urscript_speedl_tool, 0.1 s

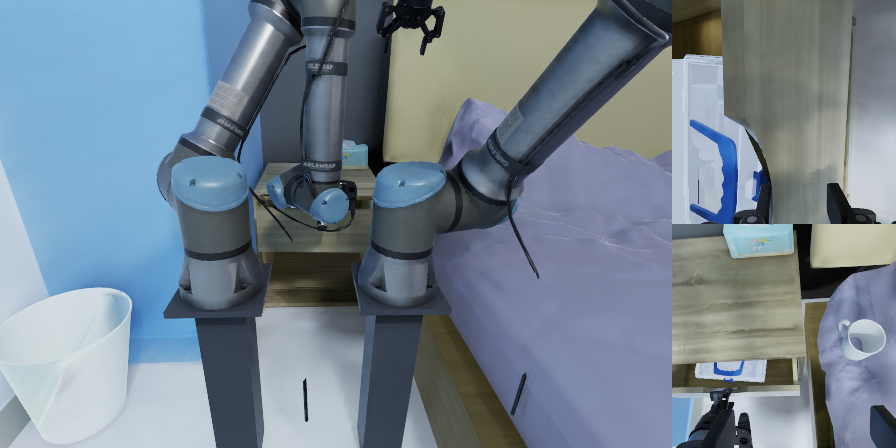R 165 -51 953, -5 87 49, 100 3 5, 87. L -33 431 997, -4 81 58, 6 58 -81, 40. Camera 375, 1 40 92, 100 -3 0

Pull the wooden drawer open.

speedl(in_tool([-0.004, 0.063, 0.139, 0.04, -0.19, -0.29]), a=5) # right
rq_move(116) # right
speedl(in_tool([-0.004, 0.184, -0.123, -0.52, 0.03, 0.00]), a=5) # left
rq_move(140) # left
